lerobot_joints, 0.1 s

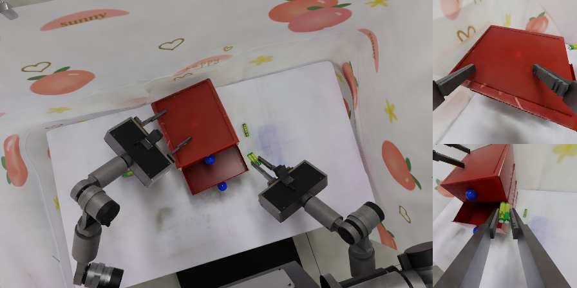R joints 85 -94 -95 -135 17 82 -2, 323 -156 203, 69 38 -61, 27 -92 -26, 17. L joints -114 -97 125 -108 -30 82 19, 484 25 231, 31 -72 -62, -92 -40 0, 92. Camera 323 -36 1309, 8 -3 -100, -32 -95 0
{"right_j1.pos": 84.8, "right_j2.pos": -93.5, "right_j3.pos": -94.5, "right_j4.pos": -135.5, "right_j5.pos": 16.8, "right_j6.pos": 82.1, "right_j7.pos": -1.6, "right_grip.pos": 19, "left_j1.pos": -113.8, "left_j2.pos": -97.1, "left_j3.pos": 124.9, "left_j4.pos": -107.7, "left_j5.pos": -30.1, "left_j6.pos": 82.1, "left_j7.pos": 19.0, "left_grip.pos": 100}

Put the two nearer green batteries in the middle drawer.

{"right_j1.pos": 85.1, "right_j2.pos": -93.7, "right_j3.pos": -95.1, "right_j4.pos": -134.4, "right_j5.pos": 16.8, "right_j6.pos": 81.6, "right_j7.pos": -1.0, "right_grip.pos": 0, "left_j1.pos": -113.3, "left_j2.pos": -97.1, "left_j3.pos": 125.3, "left_j4.pos": -107.8, "left_j5.pos": -29.5, "left_j6.pos": 82.4, "left_j7.pos": 18.4, "left_grip.pos": 100}
